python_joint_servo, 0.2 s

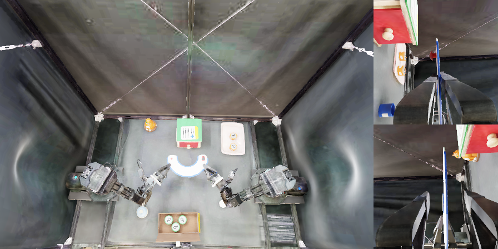R joints 23 16 48 79 -85 63, 71 -89 161, 82 57 0, 1 -1 -100, 37. L joints -23 17 50 -80 -86 -67, 74 98 160, 81 -58 0, 0 1 100, 1. Camera -212 17 1258, 43 -1 -90, 1 -100 1
right.servo_j([0.403, 0.284, 0.838, 1.380, -1.483, 1.102])
right.gripper.move(0.037)
left.servo_j([-0.397, 0.303, 0.879, -1.391, -1.495, -1.177])
left.gripper.move(0.001)

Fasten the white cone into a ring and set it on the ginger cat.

right.servo_j([0.405, 0.277, 0.841, 1.384, -1.477, 1.103])
right.gripper.move(0.000)
left.gripper.move(0.000)
